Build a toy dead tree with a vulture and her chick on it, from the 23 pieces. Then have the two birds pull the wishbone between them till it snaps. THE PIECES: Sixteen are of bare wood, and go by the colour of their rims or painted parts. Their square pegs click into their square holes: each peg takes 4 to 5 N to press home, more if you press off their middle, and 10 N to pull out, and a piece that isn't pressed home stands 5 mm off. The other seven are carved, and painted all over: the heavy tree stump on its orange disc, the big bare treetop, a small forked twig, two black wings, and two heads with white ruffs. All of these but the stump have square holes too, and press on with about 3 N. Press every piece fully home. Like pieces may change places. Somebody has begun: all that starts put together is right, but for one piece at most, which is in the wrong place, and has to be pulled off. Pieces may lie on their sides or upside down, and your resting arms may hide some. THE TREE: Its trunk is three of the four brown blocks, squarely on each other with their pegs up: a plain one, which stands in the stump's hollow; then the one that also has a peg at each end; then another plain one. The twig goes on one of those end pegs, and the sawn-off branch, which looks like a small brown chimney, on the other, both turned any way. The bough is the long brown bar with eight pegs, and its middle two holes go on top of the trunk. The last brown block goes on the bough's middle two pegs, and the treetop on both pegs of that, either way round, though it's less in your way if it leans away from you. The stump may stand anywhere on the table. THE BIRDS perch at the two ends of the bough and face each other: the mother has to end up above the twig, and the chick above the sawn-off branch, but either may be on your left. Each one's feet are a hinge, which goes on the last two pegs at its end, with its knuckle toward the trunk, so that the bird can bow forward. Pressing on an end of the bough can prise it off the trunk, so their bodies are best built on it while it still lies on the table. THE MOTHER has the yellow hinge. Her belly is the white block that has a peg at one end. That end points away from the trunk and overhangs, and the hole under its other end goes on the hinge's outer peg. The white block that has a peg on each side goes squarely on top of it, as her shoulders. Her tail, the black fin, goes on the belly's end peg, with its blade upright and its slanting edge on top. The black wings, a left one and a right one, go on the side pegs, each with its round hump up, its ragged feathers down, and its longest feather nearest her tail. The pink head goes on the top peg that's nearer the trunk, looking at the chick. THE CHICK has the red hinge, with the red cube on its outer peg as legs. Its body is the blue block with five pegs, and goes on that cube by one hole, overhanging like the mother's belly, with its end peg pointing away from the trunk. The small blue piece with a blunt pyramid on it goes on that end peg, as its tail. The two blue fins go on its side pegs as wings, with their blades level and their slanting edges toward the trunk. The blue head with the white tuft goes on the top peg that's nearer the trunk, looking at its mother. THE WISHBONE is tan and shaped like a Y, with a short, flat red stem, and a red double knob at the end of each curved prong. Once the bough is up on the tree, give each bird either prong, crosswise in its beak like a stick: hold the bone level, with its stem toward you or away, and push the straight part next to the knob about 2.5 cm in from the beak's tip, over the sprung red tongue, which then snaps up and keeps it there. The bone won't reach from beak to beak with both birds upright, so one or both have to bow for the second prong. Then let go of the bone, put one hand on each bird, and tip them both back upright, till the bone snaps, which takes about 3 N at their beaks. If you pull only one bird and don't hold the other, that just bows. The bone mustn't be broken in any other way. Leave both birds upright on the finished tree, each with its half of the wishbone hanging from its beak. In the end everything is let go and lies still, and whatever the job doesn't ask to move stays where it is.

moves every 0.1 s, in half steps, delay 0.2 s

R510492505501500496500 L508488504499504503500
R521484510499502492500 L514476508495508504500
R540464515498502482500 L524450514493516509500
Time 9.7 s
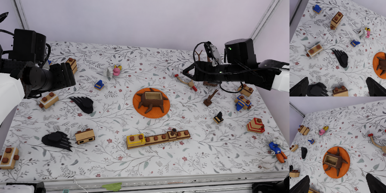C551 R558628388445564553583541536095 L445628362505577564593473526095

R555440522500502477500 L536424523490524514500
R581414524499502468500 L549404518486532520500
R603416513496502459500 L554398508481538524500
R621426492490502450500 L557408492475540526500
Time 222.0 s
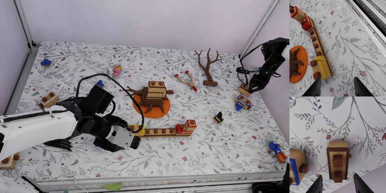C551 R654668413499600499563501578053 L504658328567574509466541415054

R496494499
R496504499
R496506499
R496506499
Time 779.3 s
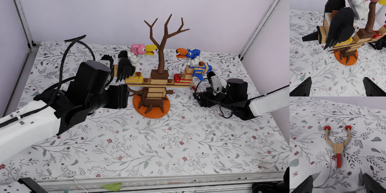C551 R587670405459551575588500548084 L492627358539556573592470473085

hold
R504502501
R504502501
R504502501
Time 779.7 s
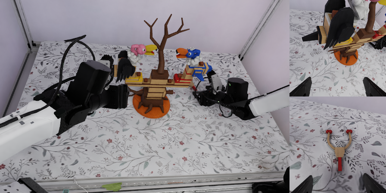C551 R586669406457549576587500549084 L492627358539556573592470473085

R504502501
R504502501
R504502501
R504502499
hold
R495510510499502498460
R490516521499502498460
R489518523499502498460
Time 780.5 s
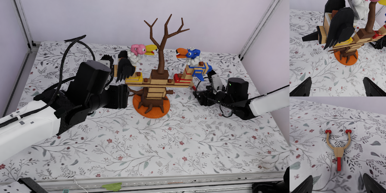C551 R586669406458549576587500549078 L492627358539556573592470473085

R489524521497502499483
R491522516497502499489
R489518517
R490516514
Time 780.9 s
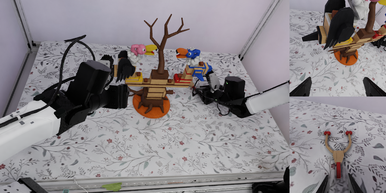C551 R585671410458549576587500549030 L492627358539556573592470473085

R491514510
R491514510
R491516510
R490516508
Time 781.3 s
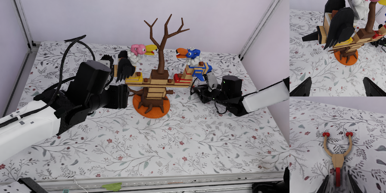C551 R584672412458549576587500549030 L492627358539556573592470473085

R493514505
R496510499
R495508498
R497510497
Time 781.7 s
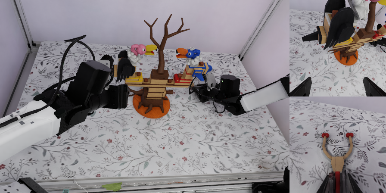C551 R583673414458549576587500549030 L492627358539556573592470473085

R497510497
R497508497
R497506497
R497502499
hold
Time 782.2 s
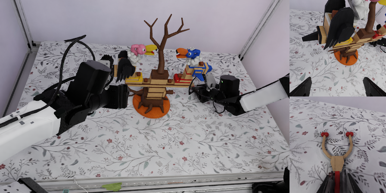C551 R583674414458550576588500548030 L492627358539556573592470473085

hold
R499502498500500500470
R499502498500498500470
R499502498500498500485
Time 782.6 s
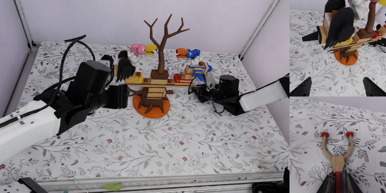C551 R583674414458550576588500548023 L492627358539556573592470473085

R502502499500500500493
R500502500500500500493
R502502499500500500493
R500488500 L509498501499504504460
R499472503 L515494501498508507460
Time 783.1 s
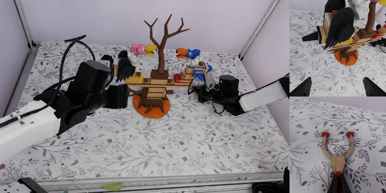C551 R582674414458550576588500548007 L492627358539556573592470473085

R501444502 L527488503498516513465
R501414502 L534480505496524518490
R502416499 L530484500497524516494
R512404487494506502493 L535486496495528521500
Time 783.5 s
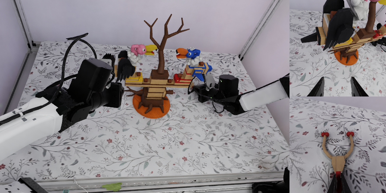C551 R582673413459551575588500548007 L493626359539558572592473472040

R528408471484510504493 L537492491492534524500
R535424462477514502493 L540490492492534524500
R547436447473518501493 L543488491493538526500
R558456436468524501493 L543492484491542527500
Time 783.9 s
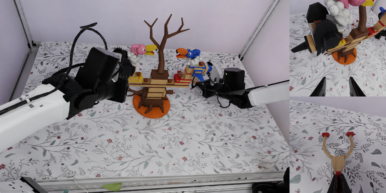C551 R583663411460555573588502547007 L498622360542562567590479463037

R556478439468522499493 L539496484492538524500
R564492430465524498493 L538496482492540524500
R569504420464526496493 L536500476490542525500
R569510420464526494493 L537496478489540523500
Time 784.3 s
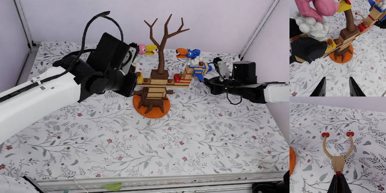C551 R588654404464562570591509539007 L504619361545567559585487450037

R566510408467522491493 L536498476490540521500
R560508401468520488493 L535502472490542521500
R559512393469518486493 L534504471490542521500
R545512385473508478493 L537504472488544519500
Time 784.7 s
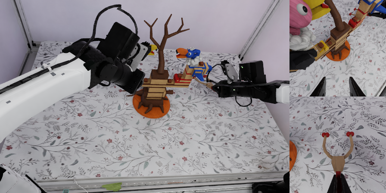C551 R595653395471572563595512529007 L509618361547573550578494437037

R531514382479498472493 L538506469488546519500
R523518387483492470493 L533508469489544517500
R516518398490484466493 L536514464488550519500
R511516409497478463493 L540514458488554519500
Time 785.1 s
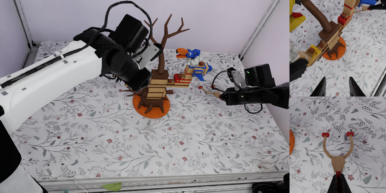C551 R599652381479580556596507526007 L514617360548578540566498425037

R505512421505470460493 L544518458485560518500
R499510428510466458493 L544522452485562516500
R495506440515462458493 L541528449484564514500
R492506450517462460493 L540532445483566513500
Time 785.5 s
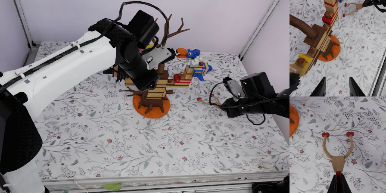C551 R596652369482583553592495538007 L520618358549583527548500413037

R494504455520460461493 L541532442483566511500
R493500458520460463493 L540534441482566509500
R491496457522460462493 L539536439481566505500
R487490460523460464493 L536538436480568503500
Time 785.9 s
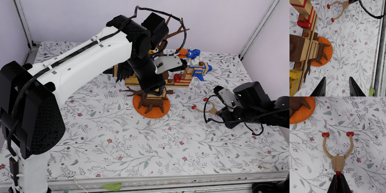C551 R590653361483581556580479556007 L526622355549587510523498403037

R489488457523460464493 L536536436481564501500
R492488456522460462493 L534536434480562499500
R493484451522460460493 L530536438482550496500
R495480453521460458493 L527536441482540496500
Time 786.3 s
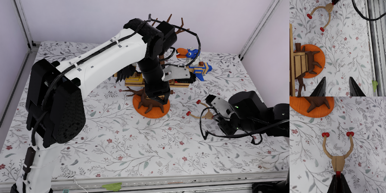C551 R583651354480578560563463569007 L532628351547588493496494400037

R497472452519462459493 L518524451484526497500
R496460455520462461493 L511514460487516498500
R494444453520462461493 L503508467487512498500
R497438450520462461493 L500506470487508500500
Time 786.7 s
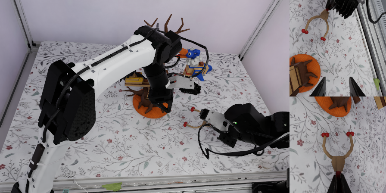C551 R579650345479577561539450577007 L536632346546587483480491402037

R507432449516464458493 L500508472487508500500
R517432447515466454493 L499508473487506500500
R523434451512466451493 L499508475487506500500
R526442454513464448493 L499508479490504502500
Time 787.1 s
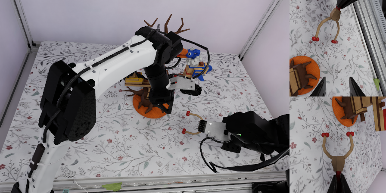C551 R574641335476576561515441579007 L536632345546587481478491403037

R519464463511460449493 L499508485492502503500
R512478470513458453493 L497506492
R491496482513454459493 L497504499
R473506491512450468493
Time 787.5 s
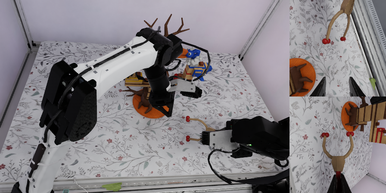C551 R572632327477577559490438577007 L536632343546586476476486404037

R452522503511448477493
R431530508510446488493
R442526511507456495493
R441538519510458498493
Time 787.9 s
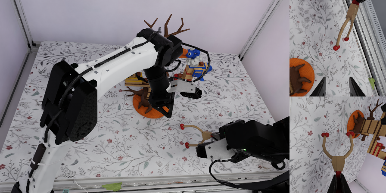C551 R568633325475578557465437570007 L536633342545586476476486404037

R439544526511456502493
R448540526510464505493
R441538532516460509493
R438532535520458514493
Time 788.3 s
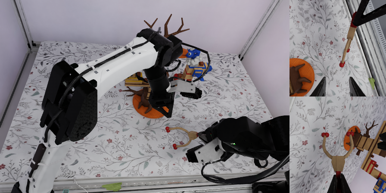C551 R559638328464576554452435559007 L536633342545586476476486404037

R449522529517466513493
R450518533523466515493
R452508531526466518493
R462506529525472516493
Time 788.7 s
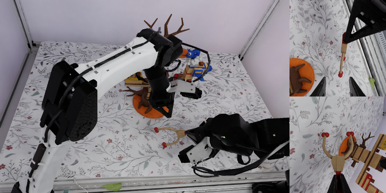C551 R552644333453571552446430547007 L536633342545586476476485404037

R466502529528476519493
R469494526530478523493
R477494525529480521493
R484486521528490530493
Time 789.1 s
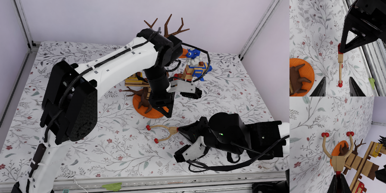C551 R547647337442562553447422533007 L536633342545586476476485404037

R488478515527500539493
R498474505520506544493
R505468502516512543493
R506462500511514541493
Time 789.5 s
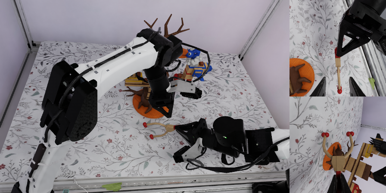C551 R545648339434549556454414522007 L536633342545586476476485404037

R509462501507516538493
R513468502502516535493
R514478503501514527493
R515486505501510519493
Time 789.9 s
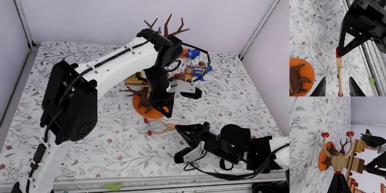C551 R545646338429536561469407519007 L536633342545586476476485404037

R510490505500508513493
R511494502501506508493
R511498502500504506493
R511500500499504504493
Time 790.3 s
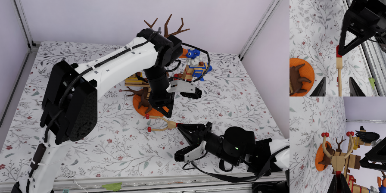C551 R545644339429530563476405519007 L536633342545586476476486404037

R509500501
R504496501
R502494499
R502496499
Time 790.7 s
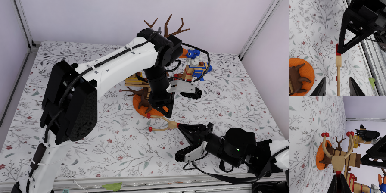C551 R546644339430530564478405520007 L536633342545586476476486404037

R502496499
R502496499
R500496500
R500494500
R500496500
hold
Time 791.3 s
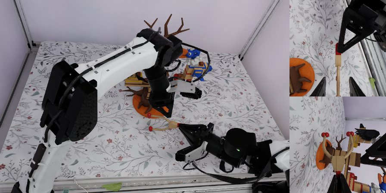C551 R547644339430529565479404520007 L536633342545586476476486404037

hold
hold
hold
L505512496501500497500
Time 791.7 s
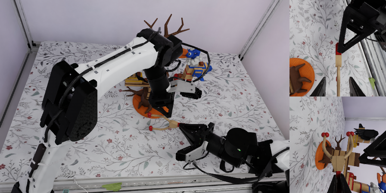C551 R547643339430529565479404520007 L536633342545586476476486404037

L510526492
L515538488
L520536486
L527526488506500493500
L529520492508500493500
L522510496508498493500
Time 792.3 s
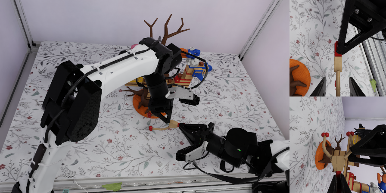C551 R547643339430529565479404520007 L537640341543586474476483404037

L518504498508498493500
L516504498506498493500
L515504494504498494500
L514504493504500494500
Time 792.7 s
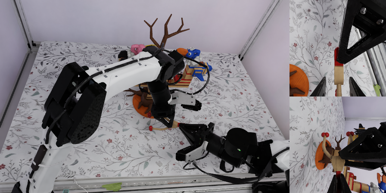C551 R547643339430529565479404520007 L540644340544586475476484404037

L512502493
L511502494
L512504493
L510506492
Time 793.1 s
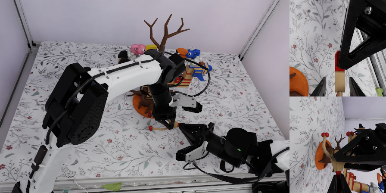C551 R547643339430529565479404520007 L541646340545586475475485404037

L507506491
L506502493
L504500494
L505498496
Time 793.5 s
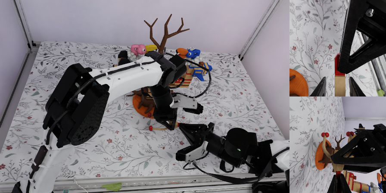C551 R547643339430529565479404520007 L542647339545586476475486404037

L502498495
L502496495
L501494497
L502488499
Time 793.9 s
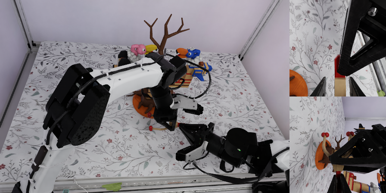C551 R547643339430529565479404520007 L542648339545586475475486404037

L501486502
L500488500
L500492500
hold
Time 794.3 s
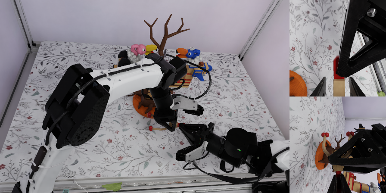C551 R547643339430529565479404520007 L543647339546585476475486404037

hold
L500504500
L500504500501500502469
L500504500501500502469
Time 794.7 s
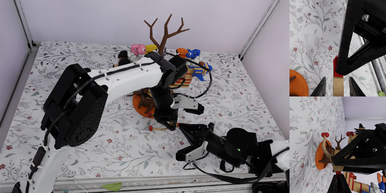C551 R547643339430529565479404520007 L543646339547585477475487404037

L500504500499500503482
L500504500501500502493
L500504500501500502493
L500504500501500502493
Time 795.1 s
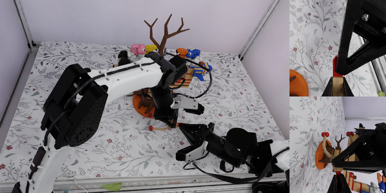C551 R547643339430529565479404520007 L543646339547585477475487404014

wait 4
R500498500500500500522
R500498500500500500522
R500498500501500502520
hold
R508494493
R513490484
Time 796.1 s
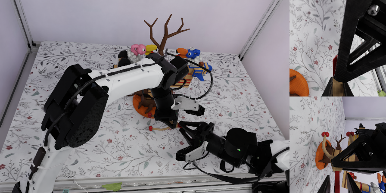C551 R547643339430529565479404520028 L543647339545586478475488404014

R529482468
R543476454
R528460460501490502500
R508454476501484502500
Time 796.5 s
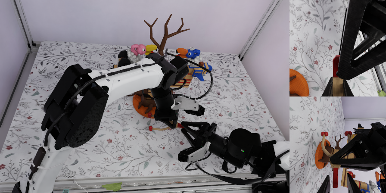C551 R549641337429528564480404519029 L543647339545586478475488404014

R497472492499488498500
R480494503498488494500 L494494500499504498490
R466498510499490496500 L486488503499506498490
R466492512500494500500 L476480504503512497490
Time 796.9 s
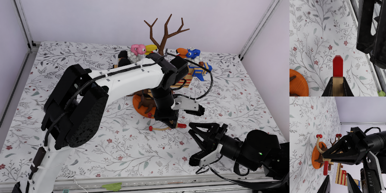C551 R551635332424526560481403517029 L543647338545586478475488404014

R476492509 L472474506505514496490
R484486502 L474470503507516495490
R485480501502498506500 L477466500507516495490
R488480502502498506500 L484466497507514495490
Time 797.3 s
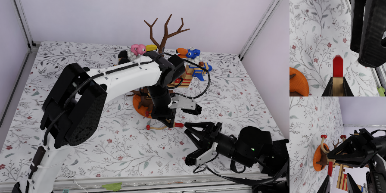C551 R549637334424529558477404518029 L540646339544586476473487405014

R488478502502500506500 L486464497506512493490
R489480504 L486462497508512493490
R492486503 L485460499508512493490
R497494503 L483456500508512493490
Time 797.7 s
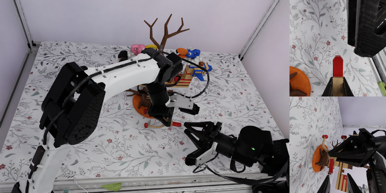C551 R548636333423528557478404517029 L538645339543586474468488406014

L485456499508510493490
L489460500508508493490
L492464496506506493490
L495464498506504493490
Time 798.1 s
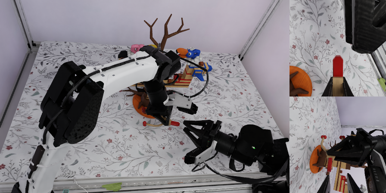C551 R547635334423526558480404517029 L536644339543587473464489407014

L495464498506504493490
L497464499508502493490
L497468499506502493490
L498478501504502494490
